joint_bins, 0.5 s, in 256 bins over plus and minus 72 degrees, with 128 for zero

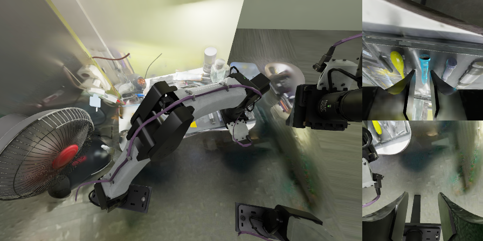R joints -5 71 67 -58 -3 -7, 268 -269 183, 48 1 -88, 4 -100 1, 45. L joints -48 138 114 -56 -3 110, 375 -107 13, 15 -8 -99, -36 92 -13, 21. Camera 54 -2 564, 42 13 -90, 15 -99 -8

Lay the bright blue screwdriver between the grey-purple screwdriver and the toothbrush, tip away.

128 128 128 128 128 128 131 128 116 126 126 128 128 59
